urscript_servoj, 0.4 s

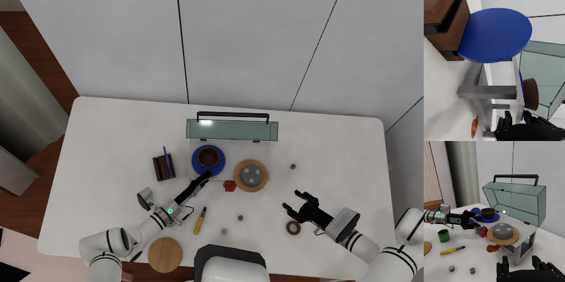R joints 46 69 -48 85 -87 -81 -7, 320 -226 151, 64 64 -43, 71 -71 0, 50. L joints -44 -115 44 -36 64 78 -94, 409 40 103, 70 -70 -14, 9 -10 99, 30. Camera 35 32 1284, 39 -1 -92, 0 -100 1
servoj([0.8025, 1.2122, -0.8448, 1.4786, -1.5101, -1.4184, -0.1175]) # right
rq_move(54) # right
servoj([-0.7732, -2.0132, 0.7613, -0.6255, 1.1120, 1.3613, -1.6411]) # left
rq_move(136) # left

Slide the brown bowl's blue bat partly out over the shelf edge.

rq_move(52) # right
servoj([-0.7187, -2.0656, 0.7835, -0.4935, 1.1242, 1.3310, -1.6982]) # left
rq_move(133) # left
